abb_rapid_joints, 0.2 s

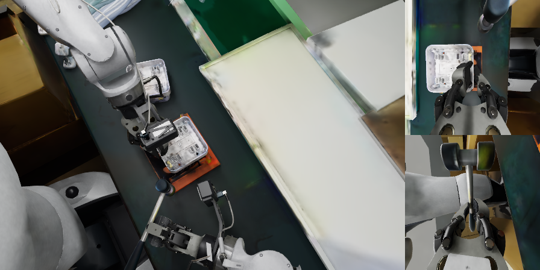R joints -23 -42 -14 -84 52 -34 75, 193 -89 131, -64 74 -22, 14 -16 -98, 10. L joints 20 -35 13 -113 42 -19 -20, 278 57 98, 2 -67 -74, -100 -3 1, 2. Camera 278 -148 767, 15 27 -95, 87 -49 0
T_ROB_R: MoveAbsJ [-22.7,-42.3,-14.2,-83.9,52.0,-33.6,74.7], vmax, fine, tool0;
T_ROB_R: g_MoveTo 9.5;
T_ROB_L: MoveAbsJ [19.6,-35.4,12.7,-112.9,41.7,-18.8,-19.6], vmax, fine, tool0;
T_ROB_L: g_MoveTo 2.2;

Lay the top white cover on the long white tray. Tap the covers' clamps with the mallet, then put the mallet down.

T_ROB_R: g_MoveTo 0.0;
T_ROB_L: MoveAbsJ [20.5,-38.3,8.5,-107.6,39.8,-21.8,-20.7], vmax, fine, tool0;
T_ROB_L: g_MoveTo 0.0;
